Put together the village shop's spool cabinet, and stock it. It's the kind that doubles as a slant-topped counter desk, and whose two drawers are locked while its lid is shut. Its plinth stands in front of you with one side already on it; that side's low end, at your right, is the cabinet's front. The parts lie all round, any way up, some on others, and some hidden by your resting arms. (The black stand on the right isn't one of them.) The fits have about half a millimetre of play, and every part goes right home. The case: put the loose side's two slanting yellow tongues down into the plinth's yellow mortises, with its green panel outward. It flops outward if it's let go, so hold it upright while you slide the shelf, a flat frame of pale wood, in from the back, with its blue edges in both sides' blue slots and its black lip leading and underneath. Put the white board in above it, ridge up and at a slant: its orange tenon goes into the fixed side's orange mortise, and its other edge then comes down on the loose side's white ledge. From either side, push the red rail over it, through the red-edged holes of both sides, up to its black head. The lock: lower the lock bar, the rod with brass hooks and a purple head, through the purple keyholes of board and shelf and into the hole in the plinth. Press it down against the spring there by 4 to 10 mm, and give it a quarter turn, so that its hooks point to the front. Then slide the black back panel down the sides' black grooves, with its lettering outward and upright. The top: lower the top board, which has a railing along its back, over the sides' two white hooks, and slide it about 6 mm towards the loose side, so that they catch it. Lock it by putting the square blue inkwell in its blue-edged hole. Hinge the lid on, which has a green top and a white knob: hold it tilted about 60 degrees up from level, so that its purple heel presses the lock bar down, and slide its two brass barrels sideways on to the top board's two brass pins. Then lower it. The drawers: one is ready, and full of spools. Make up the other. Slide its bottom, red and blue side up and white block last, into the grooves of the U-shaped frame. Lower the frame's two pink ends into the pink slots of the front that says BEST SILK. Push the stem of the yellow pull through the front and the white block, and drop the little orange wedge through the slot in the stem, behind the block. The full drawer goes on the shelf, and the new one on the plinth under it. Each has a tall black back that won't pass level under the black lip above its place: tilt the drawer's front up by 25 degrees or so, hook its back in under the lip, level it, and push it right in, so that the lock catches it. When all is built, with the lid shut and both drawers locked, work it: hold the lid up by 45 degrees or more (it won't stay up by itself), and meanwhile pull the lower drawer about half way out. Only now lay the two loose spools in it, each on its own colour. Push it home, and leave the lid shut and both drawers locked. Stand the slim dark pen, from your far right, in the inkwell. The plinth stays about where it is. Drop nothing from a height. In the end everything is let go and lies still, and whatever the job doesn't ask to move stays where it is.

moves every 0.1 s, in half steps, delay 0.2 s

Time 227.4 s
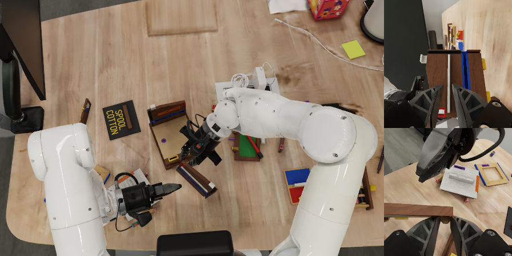C566 R491753333448579467428481566013e567649312 L489750316593519530478597505013e434661310

R503502508498518500490 L460500524474486502500
R507502514494536500490 L425498547450474503500
R513500515492544497490 L408490562446468503500e445430452
R513498517494546498490 L408488562446468503500e438426442
R515498521492560497490 L405480570448464503500
R516500525490572495490 L407482568448466503500
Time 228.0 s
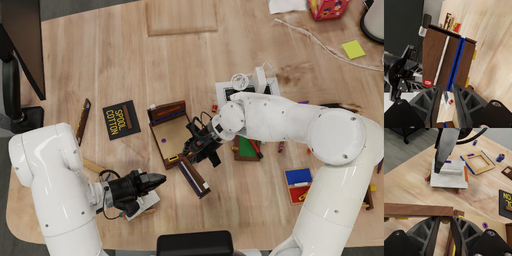C566 R492753337442578479448484584013e571648310 L475751324587534536479591465013e430652305

R518500525490576495490 L410484564446470505500e519454477
R516498525490576497490 L410488562446470505500e535468490
R517500523490574497490 L410484564448470505500
R514498525490574497490 L412492559443472506500
R510498525490574497490 L401480568436464500500e415488447
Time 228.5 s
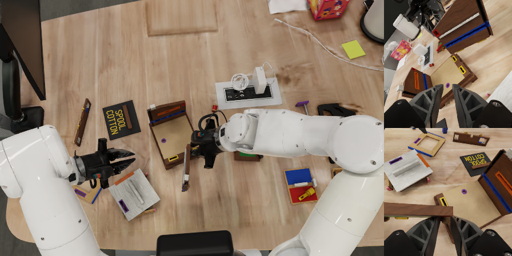C566 R496754345441580510506492599013e578646306 L453748338576553539495564423013e430641299

R510500525490574497490e503516508 L387470577422456495500e415508455
R509506521488574497490e491520517 L387464577416454491500e412524462
R507510518488574499490 L391454573413452484500e413542476
R501514512492562497490 L412446563419454479500e425548485
R499516510494550498490 L435440550428458473500e436552496
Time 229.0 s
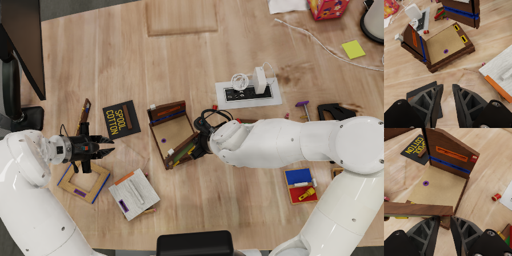C566 R502755354466585541576499565013e579648307 L433753350559574532505536407013e420640293

R496522504496530500490 L464442532448470471500e454542499
R494526502498514500490 L487454519469482476500e470530500
R496518498 L493482510491492489500
R496506498
R496498500
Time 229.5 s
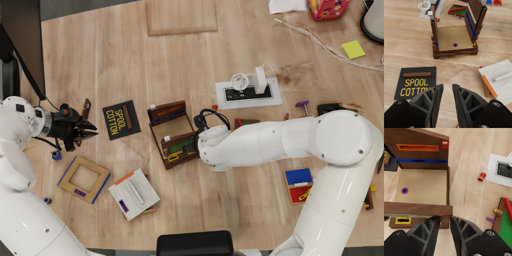C566 R503760356482587546593500537012e573652312 L422746357562577517526501403013e412646292

R496498500
R496498500
R496498500
R496498500
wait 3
R498500498
R498502496
R500506494
R500512494
